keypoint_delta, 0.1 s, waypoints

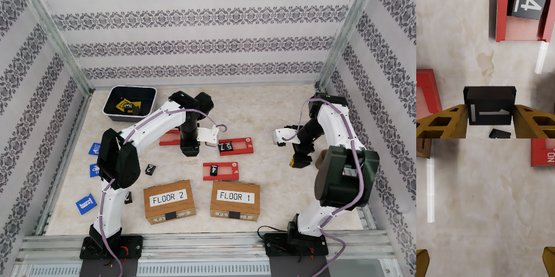R 262 759 449, -32 95 -2, -7 0 100, 88. L -83 783 485, 0 100 0, 3 0 -100, 33. Camera 893, -2 83 56, 100 3 0

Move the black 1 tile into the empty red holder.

R499500499500500497502499506 L481510520498500506498500494
